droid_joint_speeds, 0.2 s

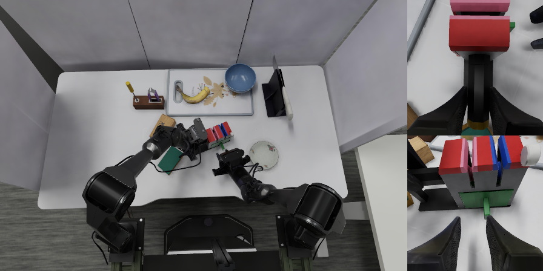R joints 56 105 -29 42 -35 -11, 274 -53 61, 70 35 -62, 38 -92 -10, 29. L joints -30 109 -65 -22 36 53, 316 57 72, 13 -32 -94, -93 -37 0, 25. Camera 59 30 998, 30 -1 -95, -2 -100 0

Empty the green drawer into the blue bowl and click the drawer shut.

[-0.12, 0.29, -0.12, -0.15, -0.14, 0.06, 0.70, 0.00, 0.00, 0.00, 0.00, 0.00, 0.00, 1.00]
